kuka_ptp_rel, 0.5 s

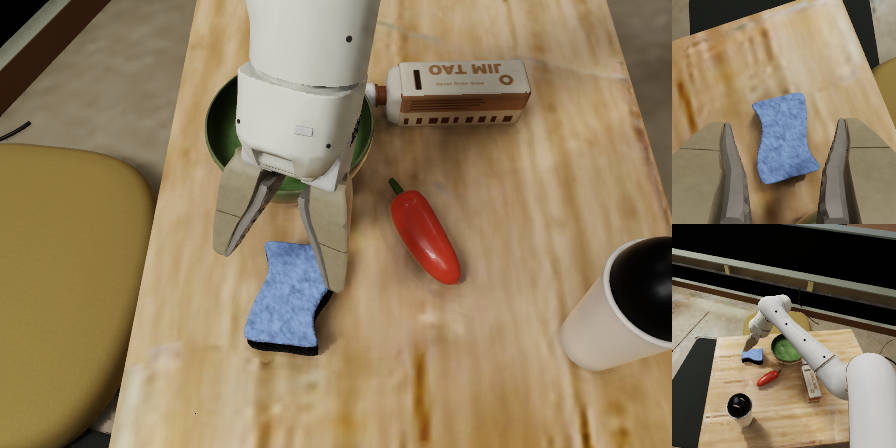R joints -10 75 98 44 -64 82 -34, 717 119 128, 15 48 -87, 95 -30 0, 84. Camera 661 308 559, 2 -47 -88, -100 -6 0

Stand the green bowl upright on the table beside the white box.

PTP_REL {A1 -0.88, A2 0.17, A3 -0.37, A4 -1.37, A5 0.07, A6 0.82, A7 2.66}
GRIP(84.0)
